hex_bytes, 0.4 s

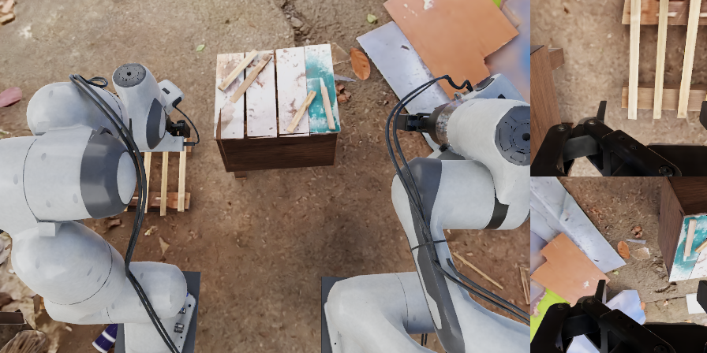R 313 763 369, 3 88 48, -100 0 5, 88. L -285 1111 479, 0 100 -1, -100 0 -1, 88. Camera 1402, 0 95 32, 100 1 0

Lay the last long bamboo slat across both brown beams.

800800800800800800013801804806800800800007
